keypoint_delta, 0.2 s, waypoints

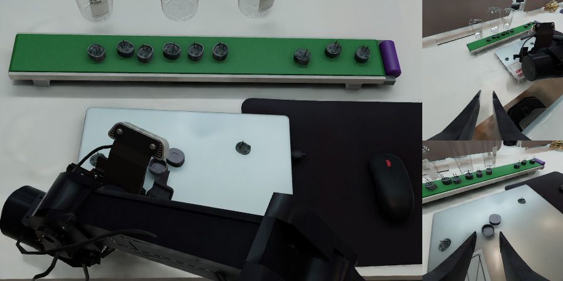R -52 665 319, 37 54 76, 90 -1 -44, 43. L -311 560 209, 40 54 74, 87 2 -49, 22. Camera 724, 4 87 49, 100 -5 0

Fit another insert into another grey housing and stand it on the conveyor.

R504518512497500502505500497 L499500501505500497498500502
